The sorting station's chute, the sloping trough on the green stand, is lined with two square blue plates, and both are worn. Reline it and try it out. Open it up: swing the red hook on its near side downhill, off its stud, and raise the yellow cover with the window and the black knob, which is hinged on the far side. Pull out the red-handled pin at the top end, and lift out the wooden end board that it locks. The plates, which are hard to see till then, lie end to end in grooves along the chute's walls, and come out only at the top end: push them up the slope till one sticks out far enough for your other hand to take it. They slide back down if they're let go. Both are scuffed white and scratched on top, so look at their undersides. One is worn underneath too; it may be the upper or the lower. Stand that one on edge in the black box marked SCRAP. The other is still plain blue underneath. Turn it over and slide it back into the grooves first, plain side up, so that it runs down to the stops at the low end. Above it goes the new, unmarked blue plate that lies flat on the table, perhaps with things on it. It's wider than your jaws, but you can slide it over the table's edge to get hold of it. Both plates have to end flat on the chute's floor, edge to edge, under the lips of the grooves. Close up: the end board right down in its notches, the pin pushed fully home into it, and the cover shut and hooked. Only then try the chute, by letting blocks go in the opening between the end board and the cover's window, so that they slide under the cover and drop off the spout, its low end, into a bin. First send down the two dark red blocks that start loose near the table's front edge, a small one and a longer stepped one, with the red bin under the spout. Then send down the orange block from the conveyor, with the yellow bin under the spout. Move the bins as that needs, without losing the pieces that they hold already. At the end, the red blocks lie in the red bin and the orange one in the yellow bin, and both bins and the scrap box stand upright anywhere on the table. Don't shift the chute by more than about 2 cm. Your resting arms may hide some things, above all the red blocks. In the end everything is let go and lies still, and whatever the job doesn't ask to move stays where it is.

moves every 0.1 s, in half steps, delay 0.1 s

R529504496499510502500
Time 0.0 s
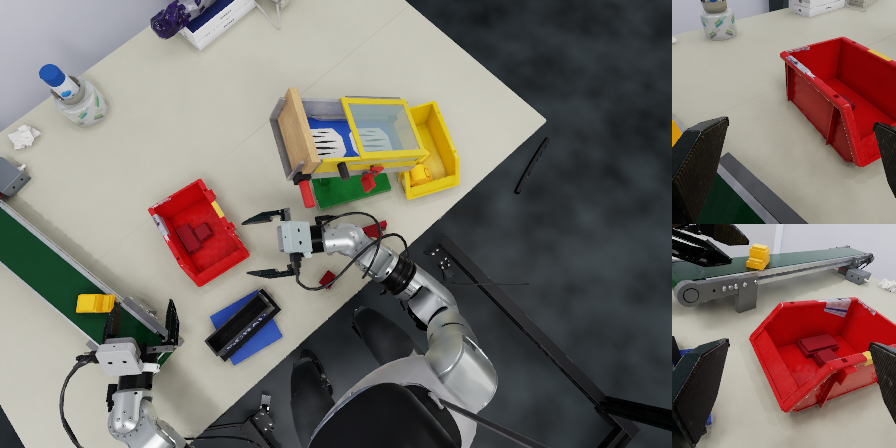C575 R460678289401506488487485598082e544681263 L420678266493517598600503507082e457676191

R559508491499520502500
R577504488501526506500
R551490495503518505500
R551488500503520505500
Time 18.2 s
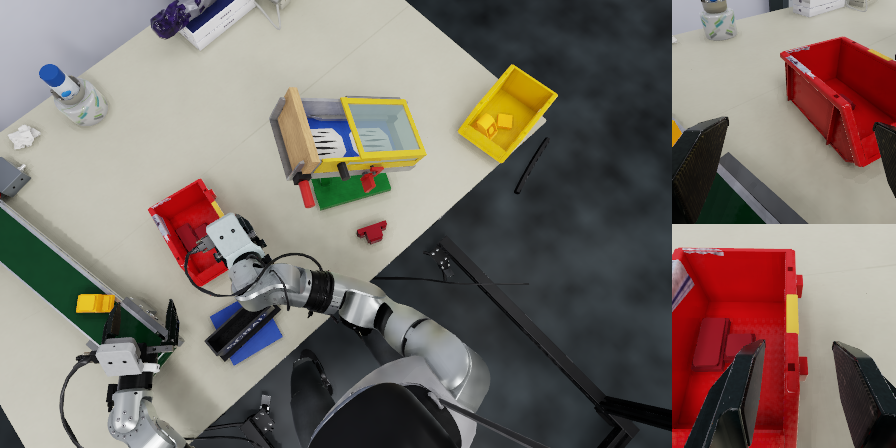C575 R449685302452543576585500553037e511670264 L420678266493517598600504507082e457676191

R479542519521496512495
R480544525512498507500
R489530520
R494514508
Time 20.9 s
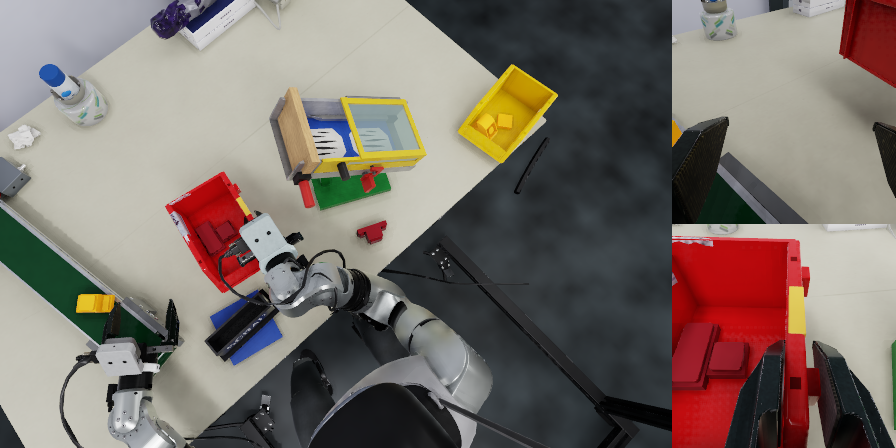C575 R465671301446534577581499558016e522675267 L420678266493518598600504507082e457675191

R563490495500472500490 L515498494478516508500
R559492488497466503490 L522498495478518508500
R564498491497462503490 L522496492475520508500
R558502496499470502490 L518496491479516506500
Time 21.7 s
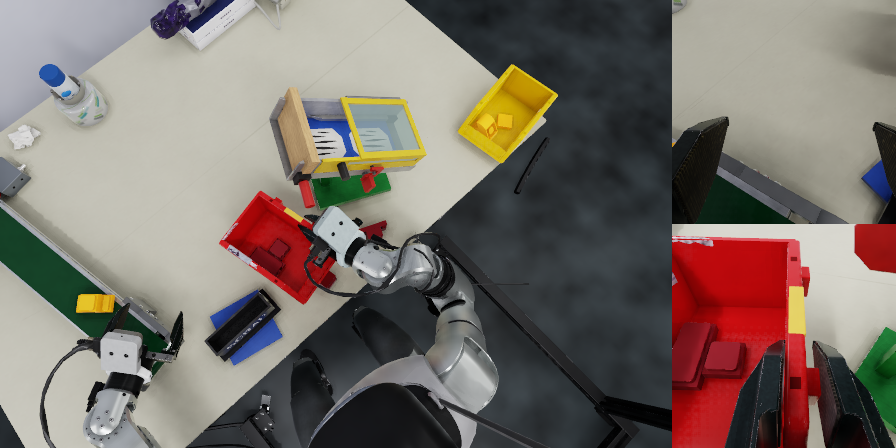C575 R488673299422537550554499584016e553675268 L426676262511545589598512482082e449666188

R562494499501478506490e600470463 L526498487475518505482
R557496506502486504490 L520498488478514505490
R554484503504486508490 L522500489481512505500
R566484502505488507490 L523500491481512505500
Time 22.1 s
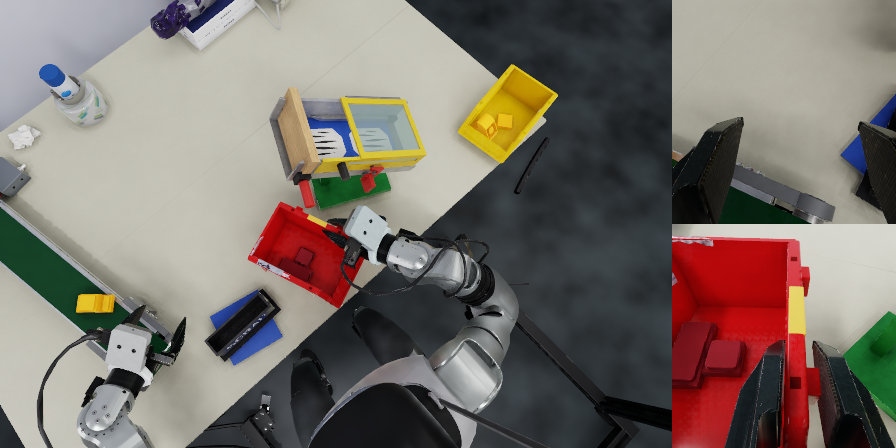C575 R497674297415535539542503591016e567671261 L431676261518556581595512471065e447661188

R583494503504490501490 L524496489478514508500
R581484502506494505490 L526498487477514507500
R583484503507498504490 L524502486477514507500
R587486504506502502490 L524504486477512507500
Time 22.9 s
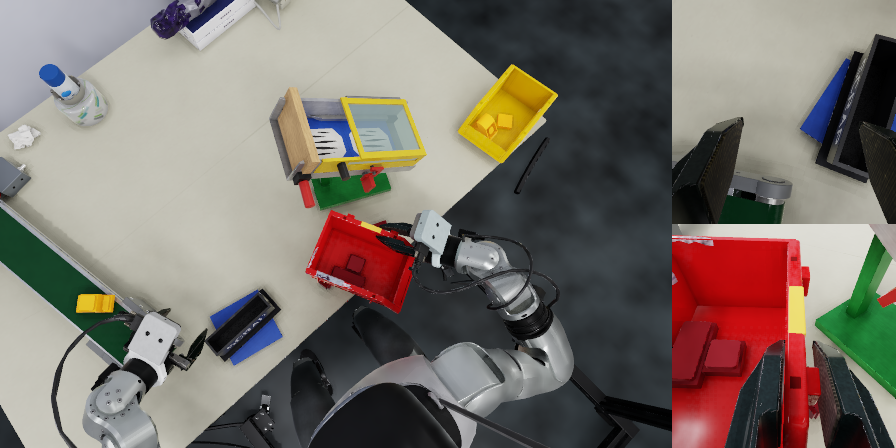C575 R522673294413533535539503592016e580665241 L441676258526575561587510452065e443654190

R570492506504512498490 L515506491485508506500
R571492508504514498490 L512510492484508507500
R579496508501518498490 L515510491482508506500
R595500510501522498490 L518512491480510509500
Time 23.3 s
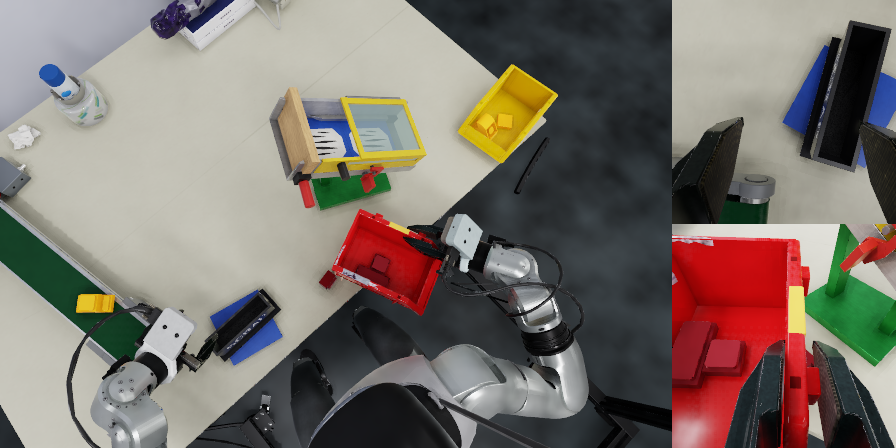C575 R534673294415532542545502589016e582662233 L445677256527581551582508444065e442651193

R575498509503518497490 L509510492484506507500
R575500512503520497490 L508512494484508507500
R583504516500524497490 L511514493481508508500
R597506520500528497490 L515516494480512509500
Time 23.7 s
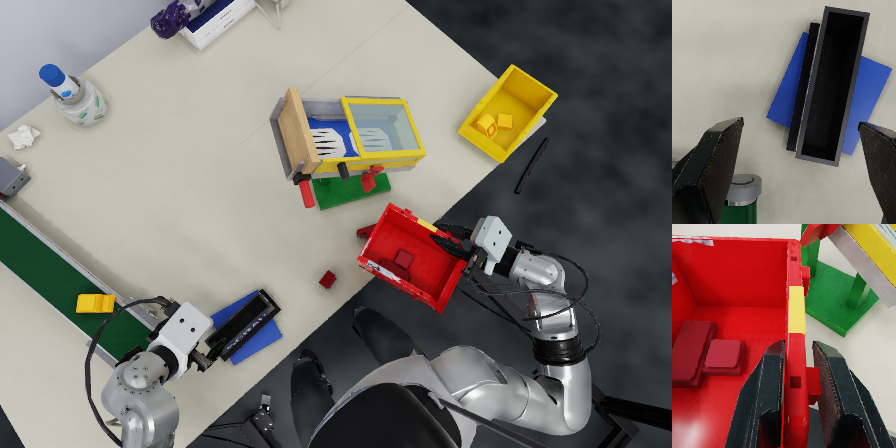C575 R545674296419531550554502584016e582662228 L449679255527587540578505437065e441649196

R575502515500520497490 L509514495485506506500
R573506521501522496490 L510516498484508507500
R580510529500526497490 L513518497481512508500
R583510531500528497490 L514518499480512509500e497476529
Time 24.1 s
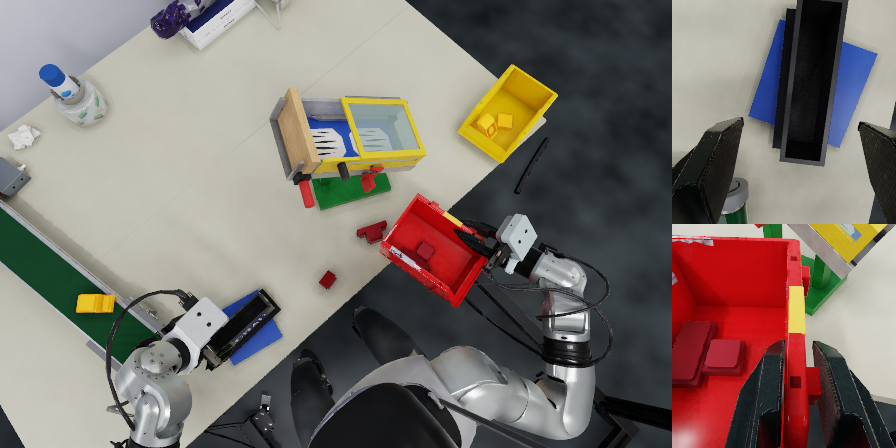C575 R556676299426531559563502578016e581662228 L452682254527592528572500430065e441647199

R579512539500530497490 L503514497488504506500e497478516
R577516548499532494490 L500508497494498501500
R564512542499528494490 L497504497
R557520547498528496490 L495498503
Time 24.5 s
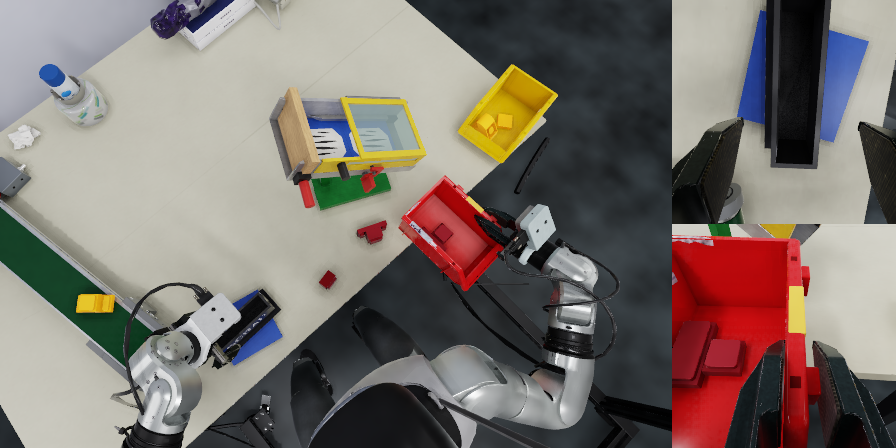C575 R566679307436531570574502567016e581664231 L454684253525594521569498428065e440645202

R553522556500528497490 L493496505
R548522555498526496490 L493496505
R544526557498526496490 L496496505
R538528562499528494490 L499496504
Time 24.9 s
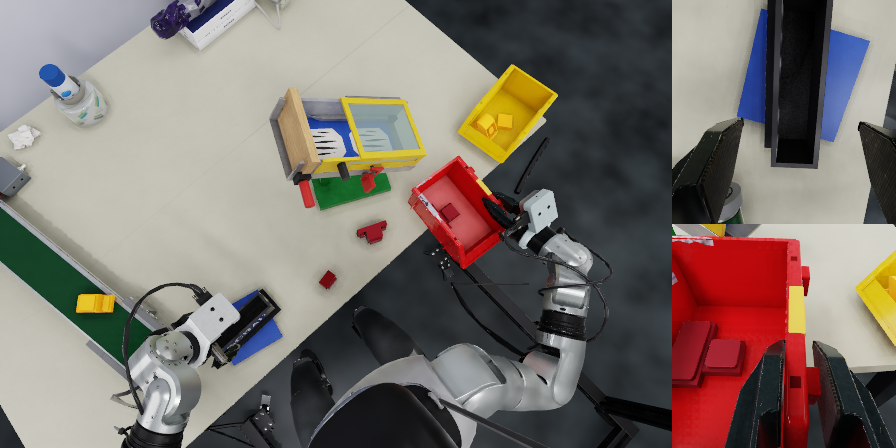C575 R571684316445531578582503557016e580666238 L453684253525594521570498429065e440644202

R532520549499522494490 L499496504
R521516540498520493490 Le500486500
R508512540498520496490 Le498486499
R491512552500524497490 L504504495
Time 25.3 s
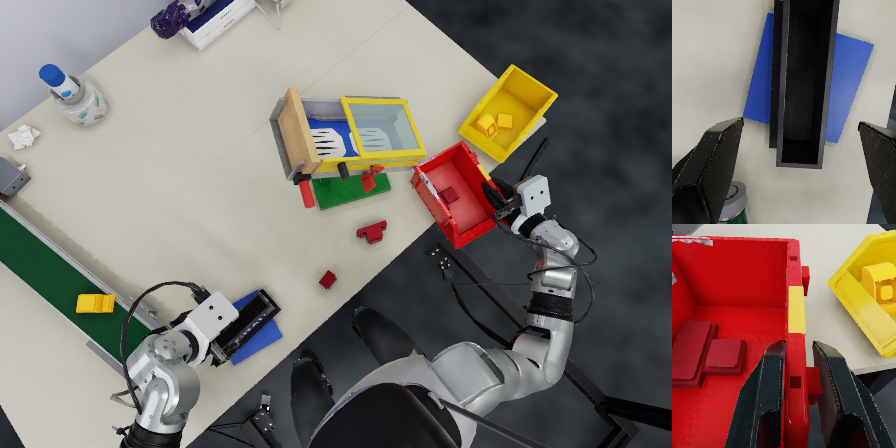C575 R572688324454533583588503547016e577669245 L453683254524594523570499429065e440644202

R477508566501526496490 L501504496
R484500549501520496490
R483500546501516496490
R484498551501514496490
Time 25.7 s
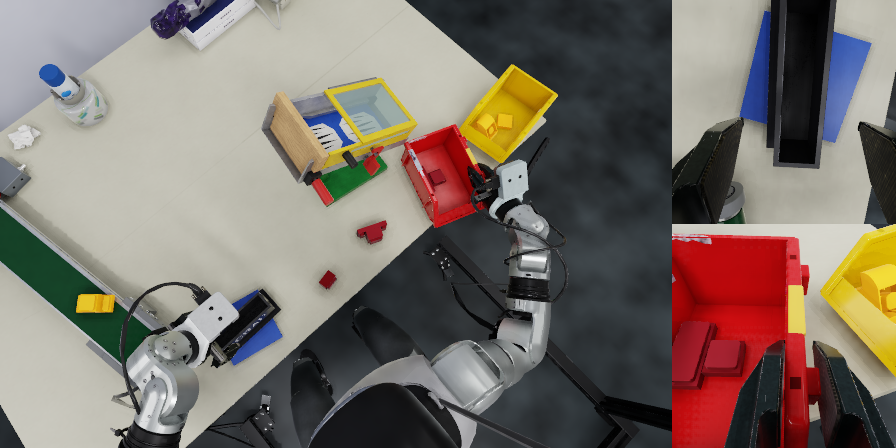C575 R567691333465534587593503536016e573672251 L453684254525594522570498429065e440643202

R490496544501512496490
R492498538501510496490
R495498535501510496490
R498498532500508497490
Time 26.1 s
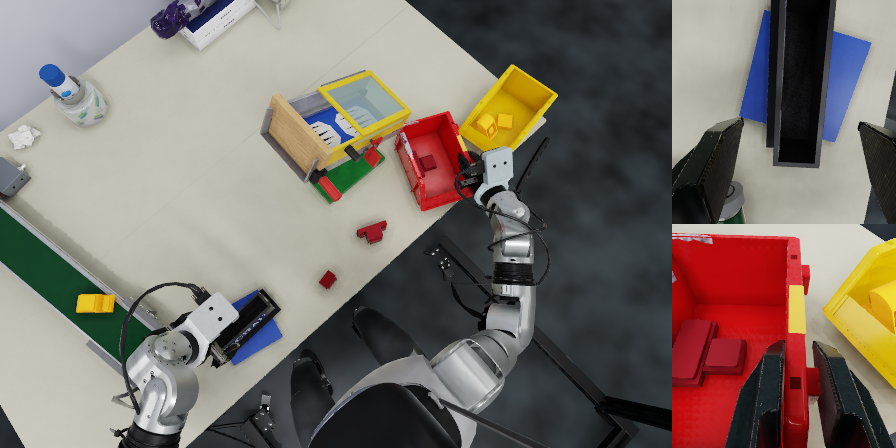C575 R563692341471534590595503530016e570672257 L453684254525594522570498429065e440643202

R494496521
R494496513
R493496512
R495498509
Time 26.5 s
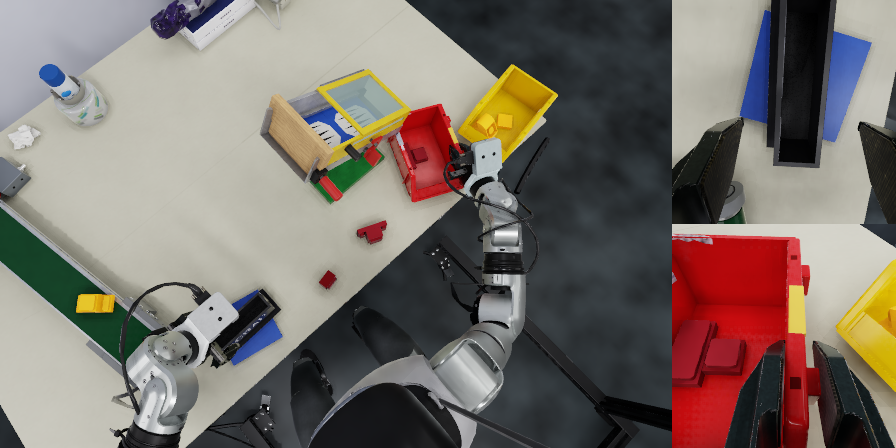C575 R559692345471534589595503530016e567673260 L453684254525594522570498429065e440643202

R498498509
R499498507
R498500506
R498500506
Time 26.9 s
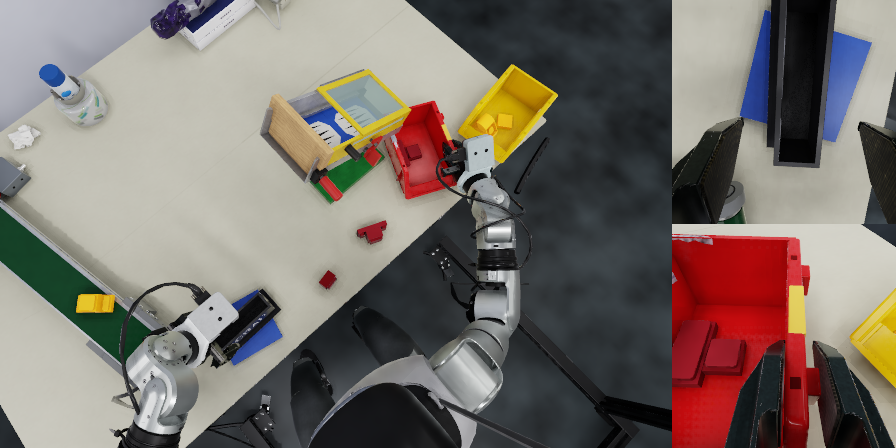C575 R556692346471534590595502530016e566673262 L453684254525594522570498429065e440643202

hold
R507500501
R511500499
R511500499
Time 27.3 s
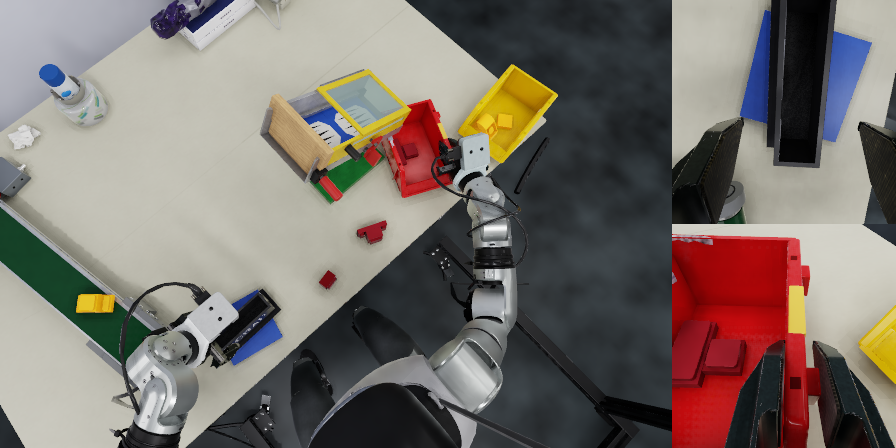C575 R555692347472534590596502530016e565673262 L453684254525594522570498429065e440643202

R511500499
R511500499
R511500499
R511500499
R508500499
R506500499
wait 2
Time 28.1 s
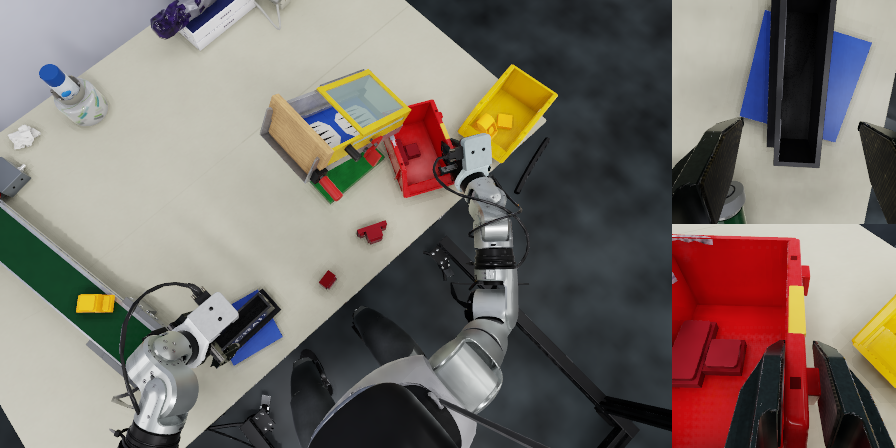C575 R556692346473534590596501529016e565673262 L453684254525594522570498429065e440643202

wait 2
R500500500500502500521 L506530505500502500485
R500500500500502500521 L515558510500504500485
R499498502502500501516 L514556509499504502492
R496498502 L510552510
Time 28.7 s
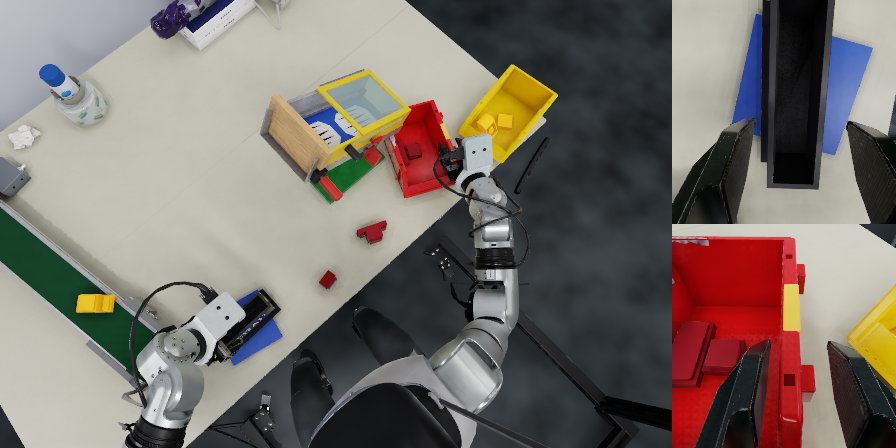C575 R557692346474535590596501527035e565673262 L456691254527594521569497427051e441646203

R497496500 L509556515
R503474484501500498500 L508544509
R507450467 L501522506
R501452470 L497506500
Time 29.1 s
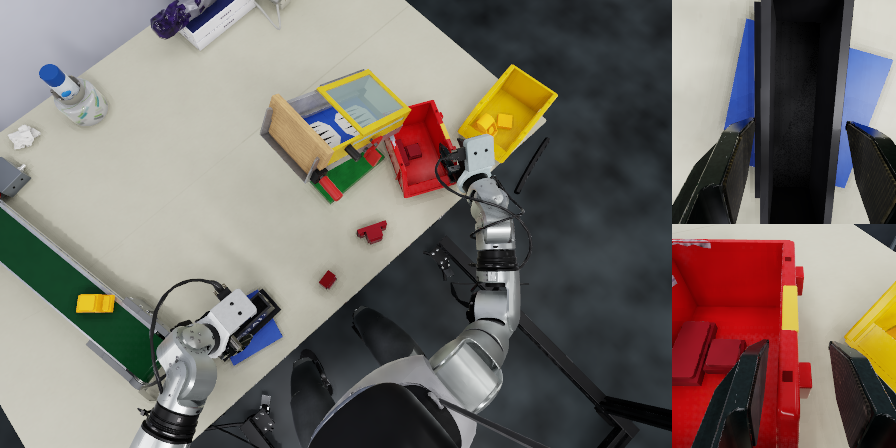C575 R558690344474535590596500528035e567673260 L457697256525594521569497428051e441650205

R490456481509494495500 L500504500500500500460
R483462489516490487500 L500504500500500500460
R476460488522486476540 L500504500500500500463
R469458490527484470540 L500502500500500500465
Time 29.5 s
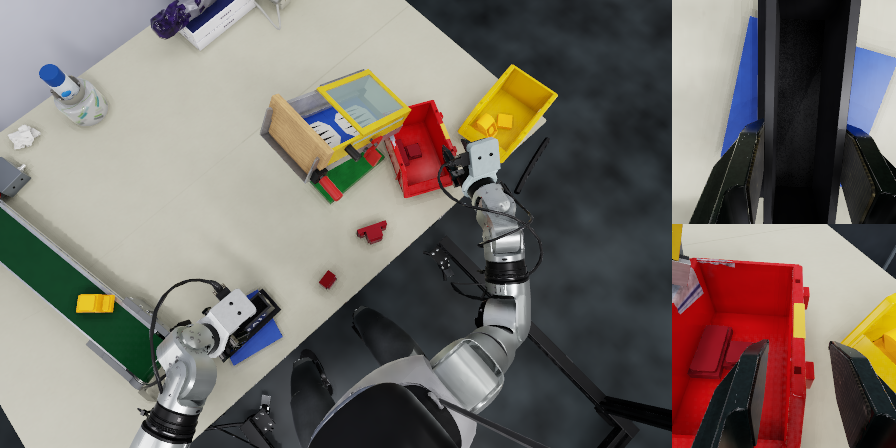C575 R555682341471530591594492532049e570672257 L456697256525594521569498428036e441651205

R466458491528484466532 L500502500500500500465
R466458491526484465513 L500502500500500500465
R467460493525482463500 L500488500
R467460493526482462500 L499474502
